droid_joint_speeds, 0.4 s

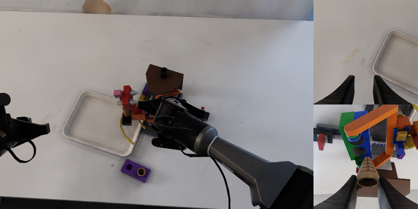R joints 47 104 -79 -31 54 -108, 328 -22 164, 51 -2 -86, 9 100 3, 23. L joints 8 49 -45 -2 54 1, 227 331 247, 58 12 -80, 17 -99 -3, 22. Camera -1 -14 873, 43 4 -90, 6 -100 -2

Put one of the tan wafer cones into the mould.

[-0.05, 0.03, 0.09, -0.02, -0.09, 0.04, 0.79, 0.00, 0.00, 0.00, 0.00, 0.00, 0.00, 0.77]
